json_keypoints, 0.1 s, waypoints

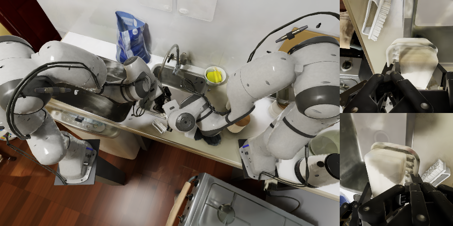R 152 -17 110, 41 14 -90, -87 35 -35, 3. L 207 -7 125, -21 -45 -87, 92 -38 -3, 57. Camera -245 -2 1070, 41 -1 -91, -2 -100 0
{"right": {"points": [102.1, -33.8, 217.7, 161.8, -20.8, 113.7, 142.0, -12.8, 105.9]}, "left": {"points": [233.0, 47.0, 228.7, 243.2, -22.0, 123.7, 171.7, 7.7, 125.8]}}

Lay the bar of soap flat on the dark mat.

{"right": {"points": [102.9, -35.6, 213.2, 160.6, -23.5, 108.1, 142.7, -16.4, 101.1]}, "left": {"points": [245.6, 115.1, 261.9, 237.8, 53.8, 157.4, 203.7, 67.4, 158.5]}}
